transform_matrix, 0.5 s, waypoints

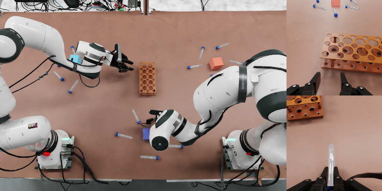R 135 -57 21, 49 -6 -87, -11 -99 0, 13. L 477 105 60, 3 -77 -64, -100 -7 3, 42. Camera -91 18 1045, 35 1 -94, 0 -100 -1
right matrix: 0.863 -0.114 0.492 0.135 -0.098 -0.993 -0.059 -0.057 0.496 0.003 -0.869 0.021; gripper: 0.013
left matrix: 0.070 -0.997 0.031 0.477 -0.633 -0.068 -0.772 0.105 0.771 0.035 -0.635 0.060; gripper: 0.042

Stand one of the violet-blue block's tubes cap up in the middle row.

right matrix: 0.746 0.357 0.562 0.203 0.515 -0.845 -0.147 -0.049 0.422 0.399 -0.814 0.105; gripper: 0.000
left matrix: 0.273 -0.960 -0.065 0.453 -0.792 -0.186 -0.582 0.201 0.546 0.210 -0.811 0.076
